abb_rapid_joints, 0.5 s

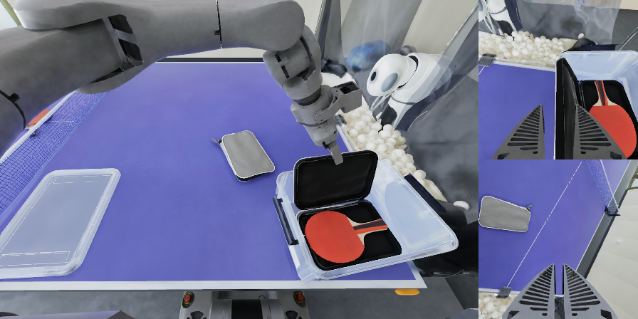R joints 91 -39 -117 -92 27 -14 61, 666 -85 574, 60 21 -77, 63 48 62, 14. L joints -40 12 88 -94 -93 58 3, 440 -255 236, 9 -55 -83, -99 -16 0, 58. Base. Head 0 49. Camera 50 25 650, 66 -1 -75, -1 -100 0
T_ROB_R: MoveAbsJ [91.5,-38.6,-117.2,-91.9,27.3,-14.2,61.4], vmax, fine, tool0;
T_ROB_R: g_MoveTo 13.6;
T_ROB_L: MoveAbsJ [-40.5,11.7,88.1,-93.9,-92.5,58.2,2.7], vmax, fine, tool0;
T_ROB_L: g_MoveTo 58.5;
Set_base [0.0,0.0,0.0];
Set_head [-0.1,48.5];

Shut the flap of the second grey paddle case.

T_ROB_R: g_MoveTo 14.3;
T_ROB_L: MoveAbsJ [-37.9,11.1,85.5,-103.7,-108.4,58.8,24.1], vmax, fine, tool0;
T_ROB_L: g_MoveTo 47.7;
Set_base [-0.1,0.0,0.0];
